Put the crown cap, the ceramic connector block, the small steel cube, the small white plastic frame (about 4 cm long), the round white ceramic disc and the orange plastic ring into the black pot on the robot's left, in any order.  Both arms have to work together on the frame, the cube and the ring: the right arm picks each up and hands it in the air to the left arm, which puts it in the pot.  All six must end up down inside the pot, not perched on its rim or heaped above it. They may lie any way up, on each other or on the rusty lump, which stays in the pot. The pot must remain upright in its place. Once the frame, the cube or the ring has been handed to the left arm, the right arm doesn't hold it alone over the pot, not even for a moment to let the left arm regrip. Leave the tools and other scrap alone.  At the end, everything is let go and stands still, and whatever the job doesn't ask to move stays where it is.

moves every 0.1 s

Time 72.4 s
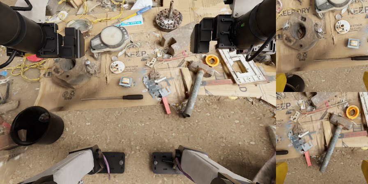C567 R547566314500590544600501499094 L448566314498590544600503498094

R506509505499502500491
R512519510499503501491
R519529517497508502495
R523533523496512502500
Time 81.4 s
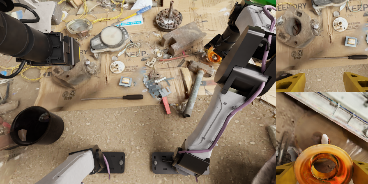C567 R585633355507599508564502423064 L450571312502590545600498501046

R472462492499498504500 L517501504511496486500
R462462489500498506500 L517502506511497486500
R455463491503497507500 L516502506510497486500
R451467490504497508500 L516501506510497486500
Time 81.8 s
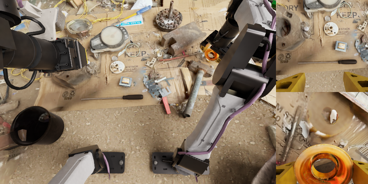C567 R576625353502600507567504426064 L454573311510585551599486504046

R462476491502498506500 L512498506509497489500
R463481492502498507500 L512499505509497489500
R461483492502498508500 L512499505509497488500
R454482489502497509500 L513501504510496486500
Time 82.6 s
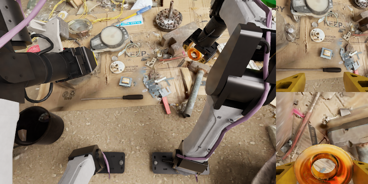C567 R555619348490599508572513432064 L460577311521576561595468507046

R465482494503499507500 L510498504508497489500
R462481495504498508500 L510496505509497489500
R460482492503498509500 L511497506510497488500
R454481490503497510500 L513500505510497487500
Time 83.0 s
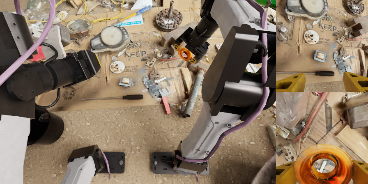C567 R543615346482598509574519435064 L463580311526570566590457509046

R465482494503499507500 L511497504508498490500
R462482494504498508500 L511495506509498489500
R460482493503498509500 L513496507510498488500
R454481490503497510500 L515500505510498487500
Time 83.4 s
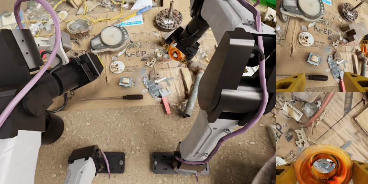C567 R532612344476597509575525439064 L465582311530564571585449510046

R465482493503498508500 L513496504509500490500
R463482493503498508500 L512494506509499490500
R461482492503498509500 L512495508510499489500
R455481490503498510500 L514499507510498487500
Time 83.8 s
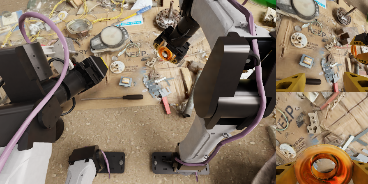C567 R523610342470595509576529442064 L468584312533558575581442510046

R464483492503499508500 L511496506509499489500
R462481493504498509500 L510493507510499489500
R461481494504498510500 L510493509511498489500
R455481492503497511500 L513497508511498488500
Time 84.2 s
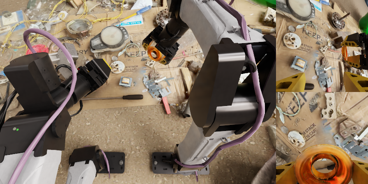C567 R510606340463592509576536445064 L471587312536549579573432509046

R465483494503498509500 L511494507509499490500
R462482493503498509500 L508492510510498490500
R461481492503498510500 L506492512511496489500
R458480492503498510500 L507496511511497489500
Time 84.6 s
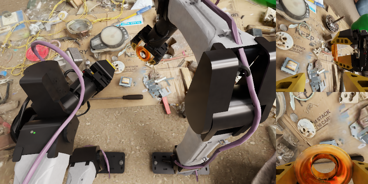C567 R499604338457590508575541449064 L474589314539541582566425507046

R464481493503498509500 L506493509510497491500
R468482493503499508500 L504490514510497493500
R473483495503500506500 L504490516509498495500
R475483495503501505500 L504493516508498495500
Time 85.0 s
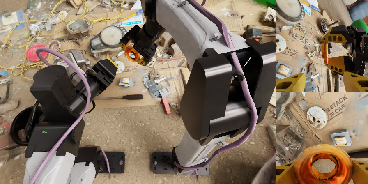C567 R490602336453588507575545451064 L475590317540534585560420503046

R478484496503501505500 L504496515507498496500
R480484496503500505500 L503496513506498497500
R484484498503501505500 L503493511506499497500
R485484498503501504500 L502492510506499498500
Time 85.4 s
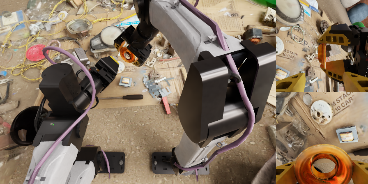C567 R486601334452587507574545451064 L476592320540533586558419504046

R485484498503500504500 L502494508506499498500
R485483498504500504500 L503495507506499498500
R485482500504500504500 L503496507505499498500
R488483501504500504500 L502495506505500498500
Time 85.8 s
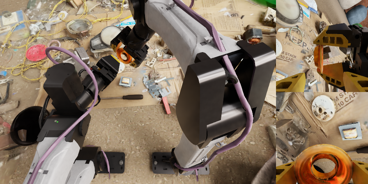C567 R483601333451587506574545451064 L477592322540531586557418503046

R491483502504500504500 L501494504504500499500
R493483503504501504500 L501493503504500499500
R493483503504501504500 L501494502504500500500
R493483503505500504500 L501494502504500500500
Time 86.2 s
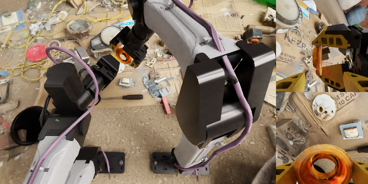C567 R482601333451587506574545450064 L477592322540529587557418502046

R493483503505500504500 L501495502503500500500
R494485502504500504500 L501496501
R495488501503500503500 L501498500
R497494501
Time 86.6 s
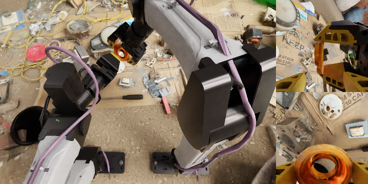C567 R481597334448585510572549452064 L477591323540527587557418500046

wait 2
R501502500
R501502500
R501502500
R501502500
R501502500
R501502500
R500502500
R500502499
R500502500
R500502500 L501503503500500500495
L502505506500500500495
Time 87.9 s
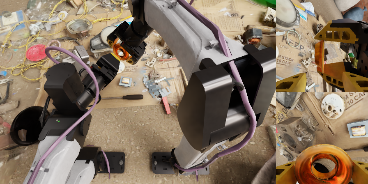C567 R481596334448585510572550452064 L477591323540527588557418500043

R501502500 L504508512
L504507515
L502503513
L501499512503499499500
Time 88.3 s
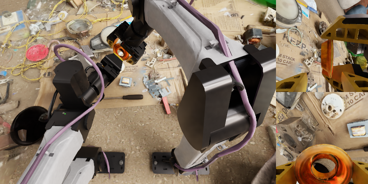C567 R481596334448585510572550452064 L479595326540530587557418502042

L501497511503499499500
L502500511
L502500511
L502499511
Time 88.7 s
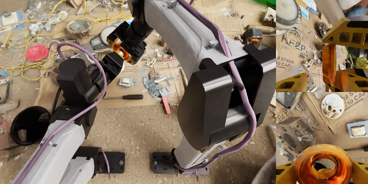C567 R481596334448585510572550452064 L479596329540529587556417502042

L501499511
L501497509503500500500
L500495507503500500500
L500494505503500500500
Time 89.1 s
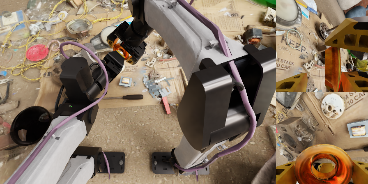C567 R481596334448585510572550452064 L480597330540529587556417502042

L500494504
L500495504
L500496503
L500496503
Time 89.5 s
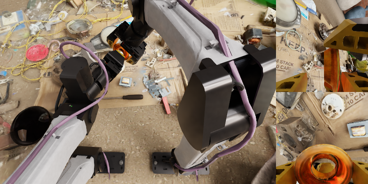C567 R481596334448585510572550452064 L480597331540528587556417501042

L500495503
L500496502
L500496502
L500495502
